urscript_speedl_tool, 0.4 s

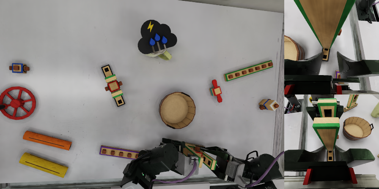R 323 625 -261, -93 28 23, 24 1 97, 31. L 245 660 -258, 87 47 -13, -9 -11 -99, 49. Camera 702, 16 98 -6, 99 -16 0

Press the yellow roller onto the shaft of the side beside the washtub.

speedl(in_tool([0.000, 0.000, 0.000, 0.00, 0.00, 0.00]), a=5) # right
rq_move(197) # right
speedl(in_tool([0.039, -0.041, -0.110, 0.13, 0.05, -0.21]), a=5) # left
rq_move(107) # left
